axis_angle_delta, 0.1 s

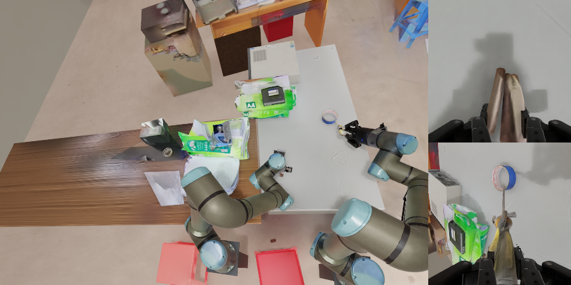R 622 -288 239, 57 49 -66, -65 -22 -73, 26. L 494 14 33, 25 -6 -97, -20 -98 1, 40. Camera -21 18 1359, 45 27 -85, 12 -96 -24

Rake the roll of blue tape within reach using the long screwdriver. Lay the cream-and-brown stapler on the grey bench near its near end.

right position: -0.9 -0.2 0.1; rotation: -0.61 -0.35 0.71 2.3; gripper: 0.0
left position: -0.1 0.0 -0.8; rotation: 0.44 0.51 -0.74 0.8; gripper: 7.2
